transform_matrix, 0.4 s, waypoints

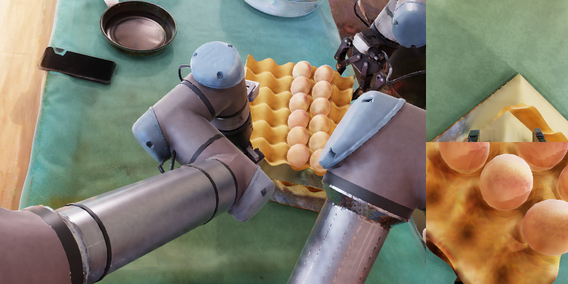R 756 -545 140, -2 18 -98, 89 44 7, 63. L 555 -257 133, 10 -35 -93, 86 51 -10, 51. Camera 18 3 909, 58 -21 -79, -12 -98 17
right matrix: -0.448 0.894 -0.019 0.756 0.877 0.444 0.184 -0.545 0.173 0.065 -0.983 0.140; gripper: 0.063
left matrix: -0.507 0.856 0.104 0.555 0.786 0.509 -0.351 -0.257 -0.353 -0.096 -0.931 0.133; gripper: 0.051

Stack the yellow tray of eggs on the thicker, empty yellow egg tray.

right matrix: -0.450 0.893 -0.023 0.755 0.875 0.446 0.186 -0.543 0.177 0.063 -0.982 0.139; gripper: 0.032
left matrix: -0.506 0.856 0.106 0.556 0.785 0.508 -0.354 -0.257 -0.356 -0.096 -0.929 0.133; gripper: 0.031
